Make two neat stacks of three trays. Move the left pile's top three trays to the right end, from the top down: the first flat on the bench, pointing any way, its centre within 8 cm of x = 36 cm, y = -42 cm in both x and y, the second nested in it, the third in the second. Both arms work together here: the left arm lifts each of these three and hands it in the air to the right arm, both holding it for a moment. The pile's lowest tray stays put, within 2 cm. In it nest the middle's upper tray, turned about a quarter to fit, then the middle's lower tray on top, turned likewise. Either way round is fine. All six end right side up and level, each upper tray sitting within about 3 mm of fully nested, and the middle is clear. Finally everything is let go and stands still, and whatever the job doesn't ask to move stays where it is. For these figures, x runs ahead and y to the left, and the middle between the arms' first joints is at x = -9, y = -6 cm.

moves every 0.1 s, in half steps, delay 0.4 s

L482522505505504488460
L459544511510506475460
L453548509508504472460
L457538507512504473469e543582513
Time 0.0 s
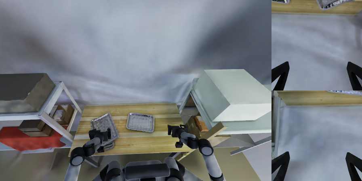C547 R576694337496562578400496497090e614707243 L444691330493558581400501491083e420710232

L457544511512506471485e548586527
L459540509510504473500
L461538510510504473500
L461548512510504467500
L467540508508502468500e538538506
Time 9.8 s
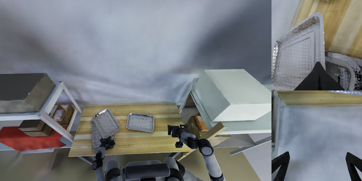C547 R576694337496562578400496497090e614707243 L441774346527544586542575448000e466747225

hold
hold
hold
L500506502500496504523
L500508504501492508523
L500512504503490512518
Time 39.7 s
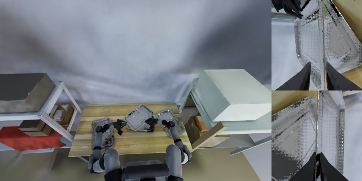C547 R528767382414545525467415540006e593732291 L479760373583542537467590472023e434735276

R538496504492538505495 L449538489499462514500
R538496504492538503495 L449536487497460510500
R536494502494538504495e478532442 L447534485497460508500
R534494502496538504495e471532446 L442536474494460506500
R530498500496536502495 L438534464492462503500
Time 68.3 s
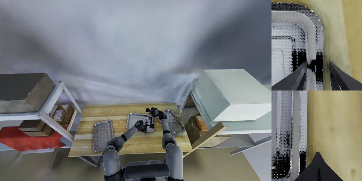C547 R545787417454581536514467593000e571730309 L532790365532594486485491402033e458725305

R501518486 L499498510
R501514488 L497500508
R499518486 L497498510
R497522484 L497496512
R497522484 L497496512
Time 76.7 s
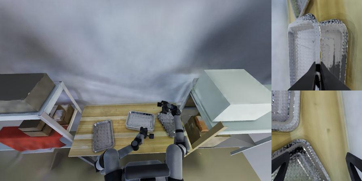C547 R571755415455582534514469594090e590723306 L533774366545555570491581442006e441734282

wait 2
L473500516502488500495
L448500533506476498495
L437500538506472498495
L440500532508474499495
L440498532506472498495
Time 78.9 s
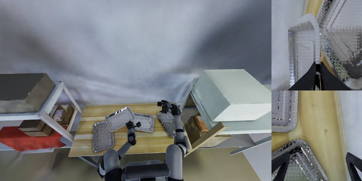C547 R571754416455582535514468594090e590722306 L487773386487548587532585457006e448742275

L454496505498476496495
L456496503498476496495
L446496501496470494495
L456496501496476496495
L458494499496476496495
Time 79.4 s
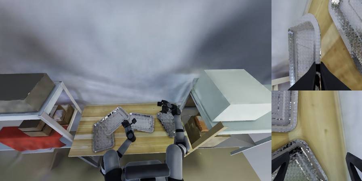C547 R571754416455582535514468594090e590722306 L471771388467549581543584467006e452744277

L446492499495470492495
L460490501496478494495
L460486499496478496495e517500517
L450492491492470494495e521498523
L460494493494476494495
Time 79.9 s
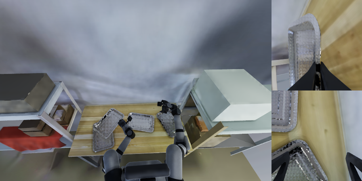C547 R571754416455582535514468594090e590722306 L456770386450554568554581476006e456744280

L466490496496482496495
L464488492494480496495
L456486491494476496495
L478490501498488498495e515498513
L486496497498490496495
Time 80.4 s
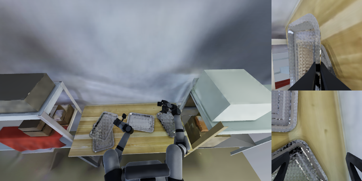C547 R571754416455582535514468594090e590722306 L447769384442559556561577482006e458743284

L486500493496490496495
L482500493496488496495
L488502493496490498495
L492504494496492498495
L490502493496492498495
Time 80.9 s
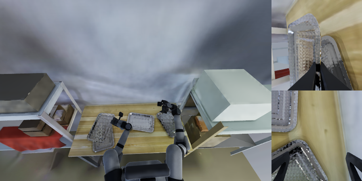C547 R571754416455582535514468594090e590722306 L439766383436562545565575489006e460742287

L490502493498492496495
L490502495498492496495
L496504496e530506500
L502504498e526506498
L510506501
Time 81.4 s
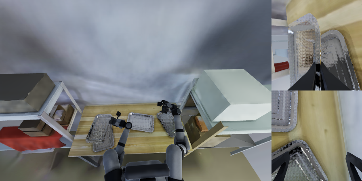C547 R571754416455582535514468594090e590722306 L435765381434564539567574493006e465743288

L508504505
L506500504
L508500505
L506500502
hold
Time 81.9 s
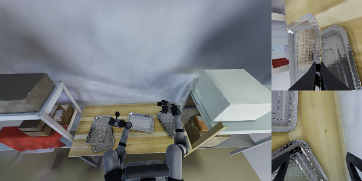C547 R571754416455582535514468594090e590722306 L434766380433565536568573494006e469744289

L500516502500484506495
L498530502499468510495
L506540500500460506495
L512534505502462506495e636444563
L518546505502472502495e603440557
L526558506502482498495
L515538511502494500495
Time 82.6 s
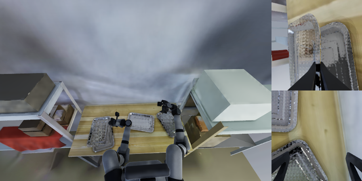C547 R571754416455582535514468594090e590722306 L432771380424560523563577505006e480741294

L505522508
L497498508502500502517
L488484501502498502517
L506486502502498494514
L526494506503500488500
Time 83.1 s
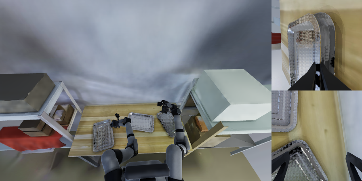C547 R571754416455582535514468594090e590722306 L435783380421560512561578514006e496732304

L536492508503510484500e493522478
L536484506503518484500
L514472497498526494500
L499474484494532500500
L491470483496536504500
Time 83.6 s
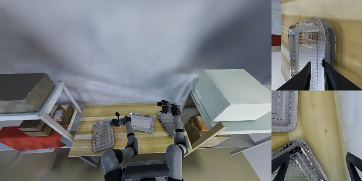C547 R571754416455582535514468594090e590722306 L440778384426565519568572515022e491734301

L487464487498536504500e415536444
L485480489498520504500e464520466
L498498494498506500500
L504516494
L504514496
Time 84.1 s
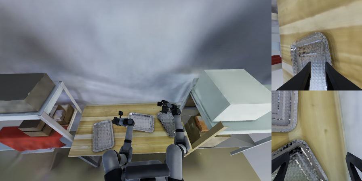C547 R571754416455582535514468594090e590722306 L441769384434566537570572495022e480742292

L504512496
L504510496
L502508496
L502506498
L502504498
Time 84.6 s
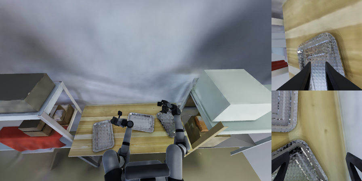C547 R571754416455582535514468594090e590722306 L440768383434565538569572494022e476744289

hold
hold
hold
hold
hold
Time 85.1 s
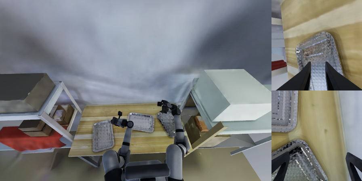C547 R571754416455582535514468594090e590722306 L440768383435566538569572494022e476745287

L530504494502516502500
L557506486502532502500
L570514478502540502500
L558514474502536504500e513530417
L562508476504536506500e517524419
L566508474504536504500
L565504480504538504500
L557506480504538506500
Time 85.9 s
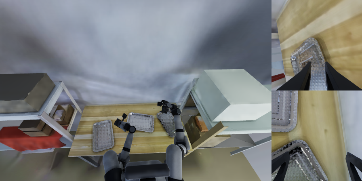C547 R571754416455582535514468594090e590722306 L456771380449565556565572475022e474749275

L565508480506538506500
L564506478506538504500
L566506478506538504500
L563504480506538504500
L567506480506538504500
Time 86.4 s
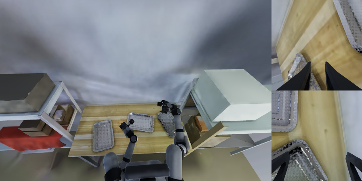C547 R571754416455582535514468594090e590722306 L472772375467563570554574459022e471752262

L565504480506538504500
L567504480506538504500
L565504480506538504500
L567504482506540502500
L567504482508540503500
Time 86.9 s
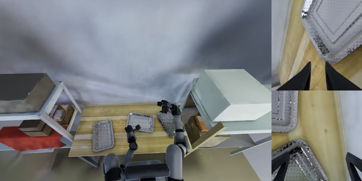C547 R571754416455582535514468594090e590722306 L490774370492560579536576446022e463751253

L567500482508538505500
L567498484508538505500
L561498490508536503500
L549500491508530503500
L541498493506524502500
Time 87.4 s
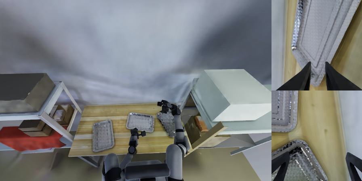C547 R571754416455582535514468594090e590722306 L510777364521558578512578439022e455748250

L522496499506514500500
L516494501506510500500
L518496501506512502500
L520496499504512502500
L516496501504510500500
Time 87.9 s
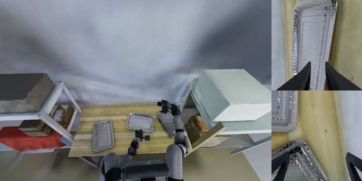C547 R571754416455582535514468594090e590722306 L521778361537557574499579439022e451747253

L514496501504510500500
L512498501504508500500
L514494501504508500500
L514494501504508500500
L508494505506506500500
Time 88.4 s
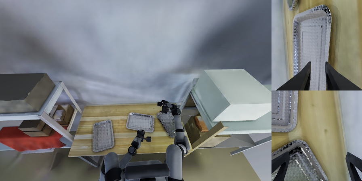C547 R571754416455582535514468594090e590722306 L525778360543557571493580440022e450747254

L502496506
L500494506
L500494506
L500492506
L498492506
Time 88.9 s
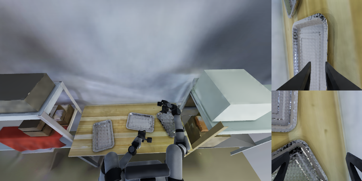C547 R571754416455582535514468594090e590722306 L528779359546556569490580441022e450746256

L500494504
hold
hold
hold
hold
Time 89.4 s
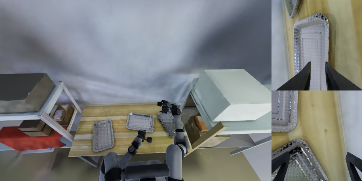C547 R571754416455582535514468594090e590722306 L528778359546555570490581442022e451747256

L510518507506500498500
L521538513512500499500
L523544519512500499500
L520528525512500497500
L512514531510500499500
L504508532506498500500
L498504536506498500500
L500504534506498500500
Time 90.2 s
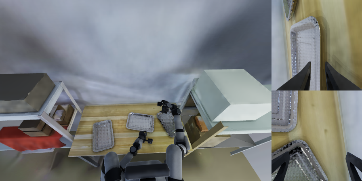C547 R571754416455582535514468594090e590722306 L532786361548549573491585449022e454748258

L499502522504498500479
L497498512502498500478
L496498506500498500492
L496498506500498500495
L496498506500498500495
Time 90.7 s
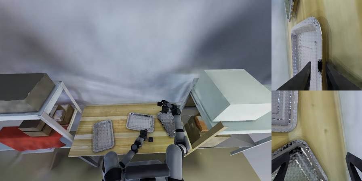C547 R571754416455582535514468594090e590722306 L534788367548546574491587452009e457749262

L496500506500498500495
L496500504
hold
L498486500
L498470500
L499448492
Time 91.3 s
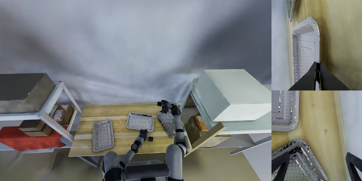C547 R571754416455582535514468594090e590722306 L533788368548546575492587452006e457749262

L497440484
L501464482
L503492488
L499506492
L500506494
